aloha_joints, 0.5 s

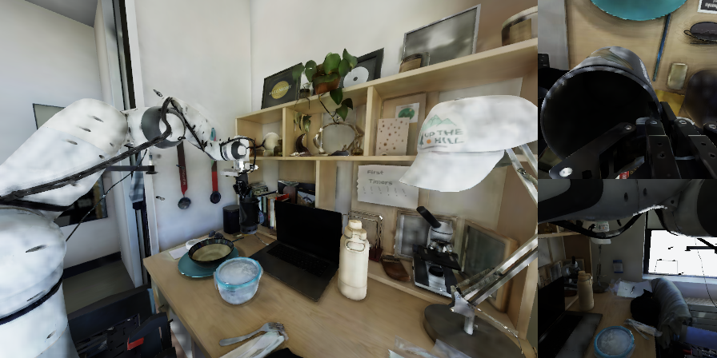R joints 24 35 3 -74 -2 108 14, 651 315 249, 0 0 -100, -21 98 0, 8. Camera 165 -481 483, 65 75 -13, 76 -65 0
[0.417, 0.604, 0.047, -1.297, -0.032, 1.890, 0.236, 0.09]

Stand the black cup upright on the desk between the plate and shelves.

[0.415, 0.663, 0.046, -1.382, -0.035, 2.041, 0.236, 0.00]
